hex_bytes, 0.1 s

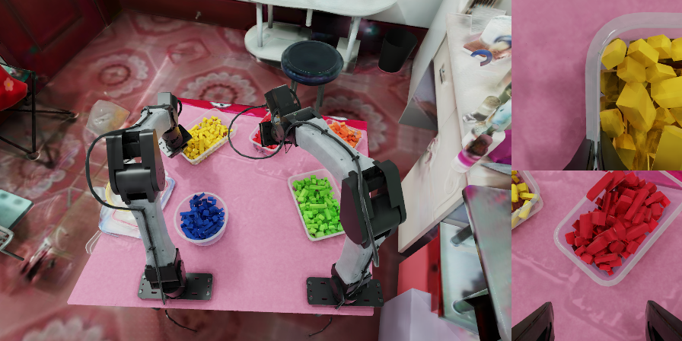R 43 696 563, -16 82 55, 98 7 18, 61. L -281 821 601, -6 97 23, 72 -12 69, 4. Camera 860, -2 85 53, 100 2 0

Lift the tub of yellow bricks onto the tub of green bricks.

82A7988828148147F162982A7E38057EE7F9861FFF
